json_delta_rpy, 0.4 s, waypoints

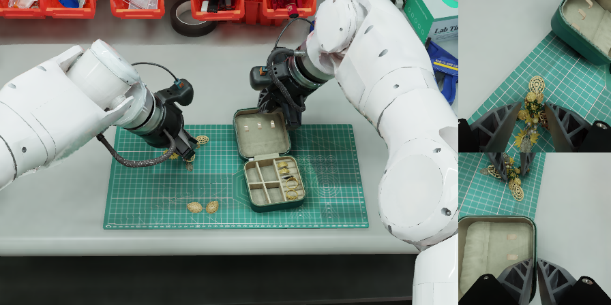R 655 -94 55, 23 41 -88, 95 11 29, 4. L 606 51 23, 28 -38 -88, -81 -59 0, 27. Camera 2 0 850, 57 -3 -82, -4 -100 0

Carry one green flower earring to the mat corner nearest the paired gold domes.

{"right": {"position": {"x": -0.7, "y": -0.1, "z": -1.2}, "rotation": {"roll": -0.1, "pitch": 0.2, "yaw": 0.0}, "grip": 0.20}, "left": {"position": {"x": -0.6, "y": -0.4, "z": 1.5}, "rotation": {"roll": 0.0, "pitch": 0.0, "yaw": -0.1}, "grip": 0.25}}
